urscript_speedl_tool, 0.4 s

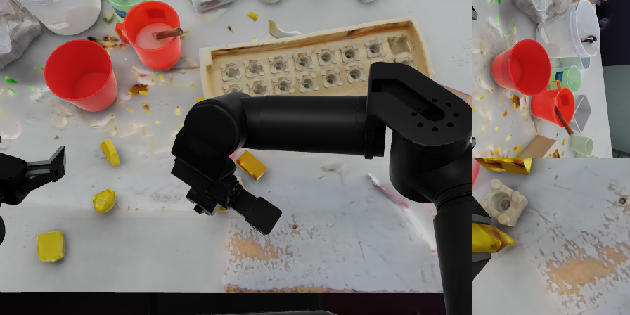R -46 808 135, 0 100 0, -55 0 -83, 30. L -339 650 209, 19 57 80, 97 4 -25, 107. Camera 857, -1 97 26, 100 1 0

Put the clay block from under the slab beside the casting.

speedl(in_tool([0.000, 0.001, 0.003, 0.00, 0.00, 0.00]), a=5) # right
rq_move(147) # right
speedl(in_tool([0.000, 0.000, 0.000, 0.00, 0.00, 0.00]), a=5) # left
rq_move(0) # left
